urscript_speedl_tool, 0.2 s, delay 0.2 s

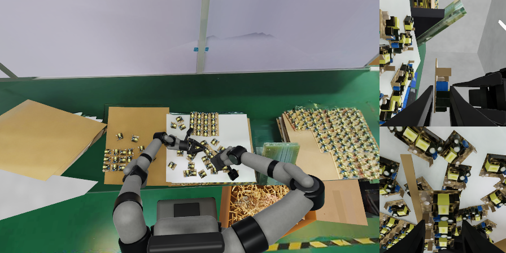R 154 1042 267, -16 97 20, -80 -1 -60, 34. L 89 1076 344, 99 -1 -15, -1 -100 2, 16. Camera 1163, 1 91 40, 100 -1 0

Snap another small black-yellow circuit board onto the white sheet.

speedl(in_tool([0.010, -0.005, 0.051, 0.03, 0.04, -0.01]), a=5) # right
rq_move(154) # right
speedl(in_tool([0.000, 0.000, 0.000, 0.00, 0.00, 0.00]), a=5) # left
rq_move(255) # left
